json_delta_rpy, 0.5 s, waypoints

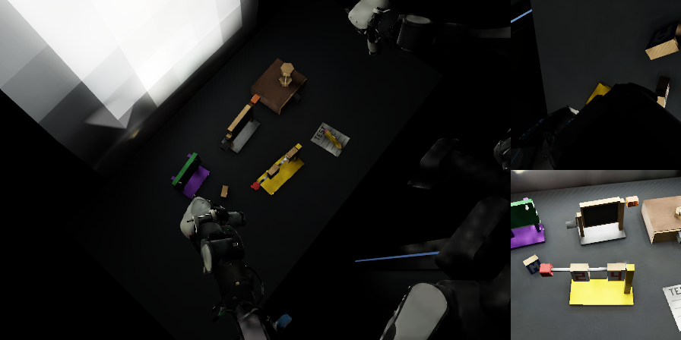R 412 -369 191, 10 19 -98, 88 -47 0, 54, tips -47 -112 68, -47 -33 74, -30 -74 2, -42 -74 -12, -52 -71 -29. L 379 254 145, -24 -62 -75, 86 22 -46, 41, tips 10 -102 79, 11 -36 80, 18 -73 14, 36 -72 6, 55 -70 -2. Camera 239 317 1011, 19 -21 -96, -76 -65 0

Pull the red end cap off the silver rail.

{"right": {"position": {"x": -0.2, "y": -0.2, "z": -0.4}, "rotation": {"roll": -0.1, "pitch": 0.1, "yaw": 0.1}, "grip": 0.62, "thumb": {"thumb_x": -0.1, "thumb_y": 0.7, "thumb_z": 0.0}, "index": {"index_x": -0.1, "index_y": -1.3, "index_z": -0.3}}, "left": {"position": {"x": 6.3, "y": -33.4, "z": 12.8}, "rotation": {"roll": -4.2, "pitch": -11.8, "yaw": -12.7}, "grip": 0.49, "thumb": {"thumb_x": 0.0, "thumb_y": 0.3, "thumb_z": -0.1}, "index": {"index_x": 0.1, "index_y": -0.9, "index_z": -0.2}}}
